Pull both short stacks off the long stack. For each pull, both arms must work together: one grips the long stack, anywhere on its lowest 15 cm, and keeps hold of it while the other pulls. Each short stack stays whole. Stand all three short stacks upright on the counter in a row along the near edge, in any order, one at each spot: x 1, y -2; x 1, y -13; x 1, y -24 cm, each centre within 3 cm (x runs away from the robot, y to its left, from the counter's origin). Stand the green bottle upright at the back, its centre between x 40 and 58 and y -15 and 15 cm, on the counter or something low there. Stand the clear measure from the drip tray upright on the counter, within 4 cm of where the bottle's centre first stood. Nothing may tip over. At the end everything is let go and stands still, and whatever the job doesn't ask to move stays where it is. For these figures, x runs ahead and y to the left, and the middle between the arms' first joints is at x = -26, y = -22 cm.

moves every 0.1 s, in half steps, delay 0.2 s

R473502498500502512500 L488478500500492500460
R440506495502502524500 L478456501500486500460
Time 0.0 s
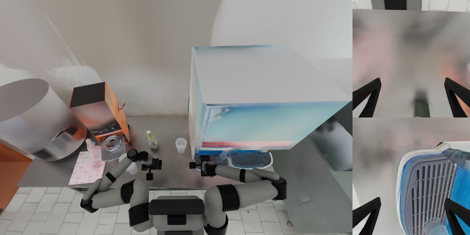C551 R541758342500596528500472596089e595664285 L451759339503600496400503498089e390696280

R401510490504502540500 L465424500502478501461
R376514482503504550500 L454408496501470503482e504266486
R365514480504506556500e492548533 L439398497500468507500e537246478
R359514479504504556500e486554538 L432390501502466508500
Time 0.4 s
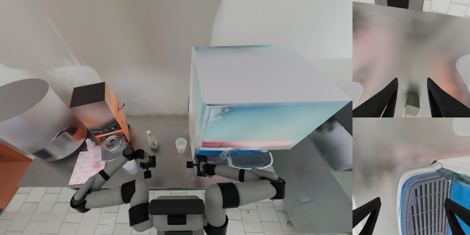C551 R528759342481593532511469595089e595670287 L446746339504600497402504483037e390675278

R366514483503504553500 L423392512505464508500
R367508493507506555500 L415410503502462504500
R366516483503506553500 L395434505502464504500
R367518481502506552500 L391450503503468502500
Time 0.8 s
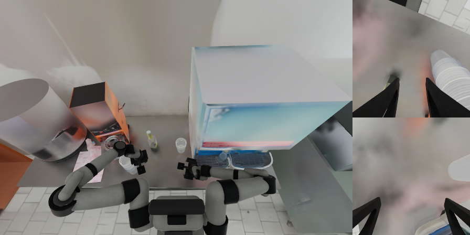C551 R501761340450578538525471592089e593683293 L432727339501600498409500460037e398641271

R363514484504506551500 L384470503502470501500
R365516485504506551500 L386480500500474500500e506494485
R365516485504506549500 L407486500502478501500e498502492
R366516486502506548500 L428490499502484501500
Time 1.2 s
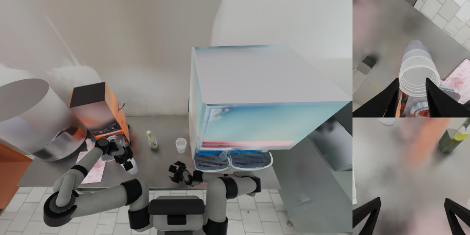C551 R477765338429556542537479590089e585705296 L409719340500600499419499441037e404633265

R365514485502506548500e414644453 L469496498
R368512484505506547500e403640433 L489500498
R366516474500504547500
R367518470499502546500
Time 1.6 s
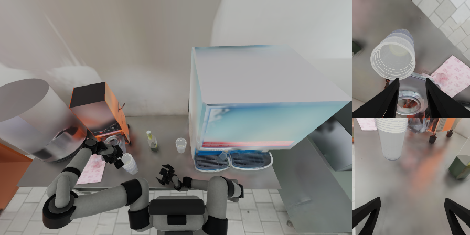C551 R450771337417527549548488587089e567731290 L399717340498600500424499435037e404633264

R389504488502502540500e389576436
R413496495502504532500e405556437
R451494489498502520500
R475494487498498508500
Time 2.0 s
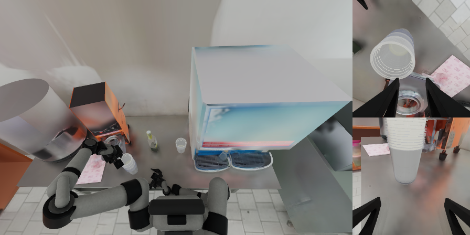C551 R432774335414508551551498586089e552745281 L400718340499600500424499435037e404633264

R492488498
R496490502
R496490500
R496490500
